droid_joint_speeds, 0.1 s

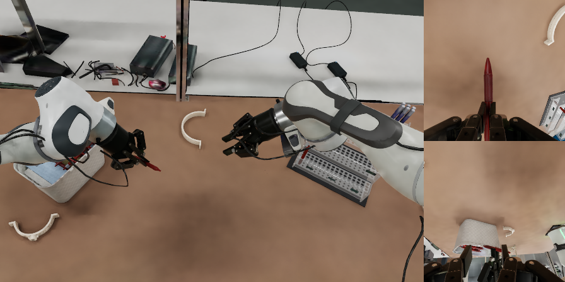R joints 12 4 12 -118 58 127 81, 508 -135 327, -4 73 -68, -100 -1 5, 43. L joints -10 11 -26 -118 -34 140 -61, 494 106 254, -1 -52 -85, 79 -52 31, 8. Camera -10 -6 1097, 57 -9 -82, -3 -100 9

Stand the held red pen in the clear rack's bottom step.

[0.09, 0.06, 0.09, 0.00, 0.21, 0.15, -0.13, 0.50, -0.10, 0.10, 0.00, 0.08, -0.18, 0.10, -0.63, 1.00]
